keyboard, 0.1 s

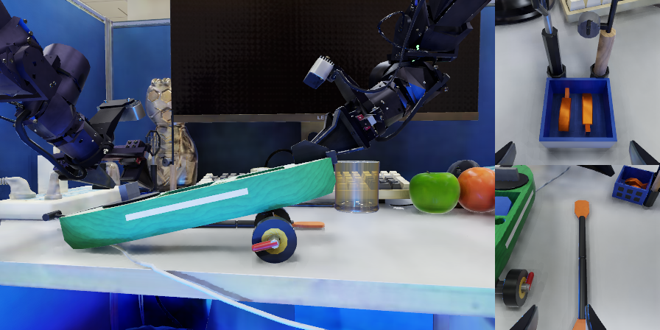R 83 9 511, -84 55 1, 2 0 100, 31. L -187 52 592, 35 57 74, 91 -3 -41, 75. Camera 111, 0 4 100, 100 0 0

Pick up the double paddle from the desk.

R> a1 f6 w2 x1
